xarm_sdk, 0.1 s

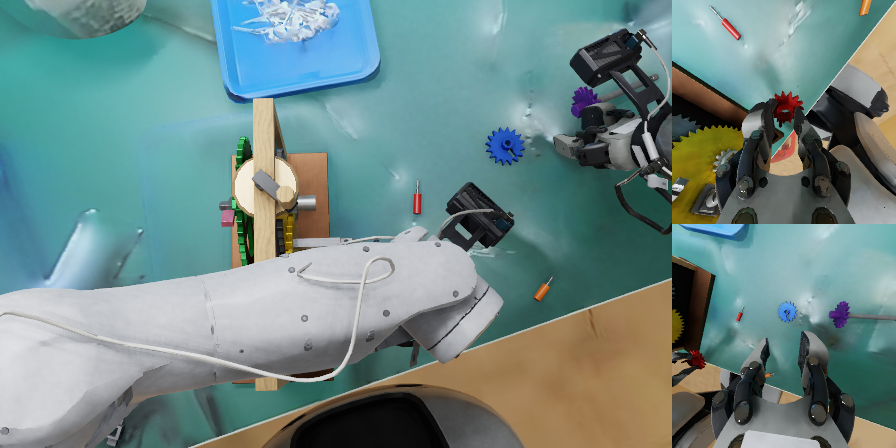R 391 -344 144, 45 30 -84, 21 -95 -22, 41. L 269 -118 114, 7 -13 -99, -87 -49 1, 21. Camera 233 5 946, 17 -5 -98, -30 -96 0
right.set_servo_cartesian([391.4, -344.0, 143.9, -165.1, -29.4, 5.3])
right.set_gripper_position(286)
left.set_servo_cartesian([268.9, -117.6, 113.5, 179.7, -8.2, -60.7])
left.set_gripper_position(147)

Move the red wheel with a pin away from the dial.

right.set_servo_cartesian([391.3, -344.0, 143.8, -165.1, -29.4, 5.3])
right.set_gripper_position(290)
left.set_servo_cartesian([265.7, -127.8, 87.8, 179.5, -7.9, -60.7])
left.set_gripper_position(0)
